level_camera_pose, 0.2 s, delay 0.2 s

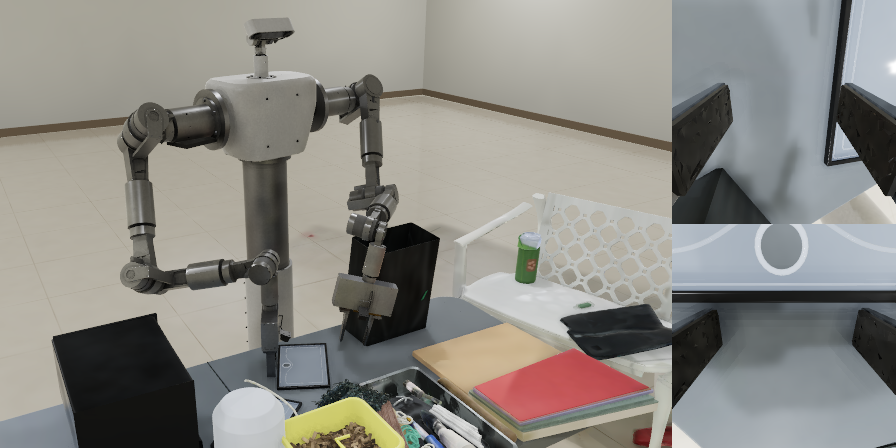R -179 1005 1618, -1 100 1, 6 1 -100, 77. L 48 941 1651, -24 97 -10, -97 -24 -8, 59. Camera 1020, 0 34 94, 100 0 0
R455751654499600501506501400077 L512735663476597490403476492059

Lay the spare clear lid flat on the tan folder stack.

R466751654499600501513501401077 L513735663477597489403476492060
